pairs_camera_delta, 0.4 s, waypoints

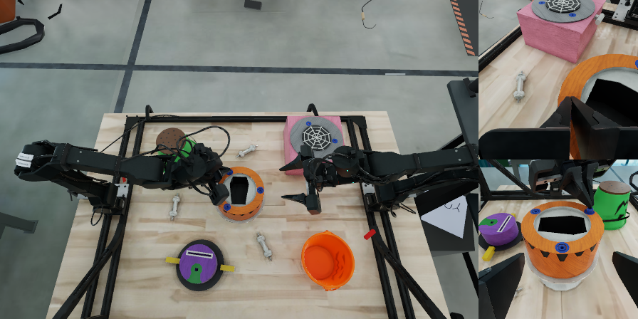R 129 67 735, -90 19 40, 1 -90 44, 79. L -38 34 796, 73 -9 67, 46 80 -39, 0. Camera 919, -2 -44 -90

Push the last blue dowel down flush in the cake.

R: position x=+0 y=+0 z=+1 rotation rx=+0.0 ry=-0.2 rz=-0.3 grip=+1 | L: position x=+0 y=+5 z=+11 rotation rx=+0.2 ry=+0.0 rz=-0.2
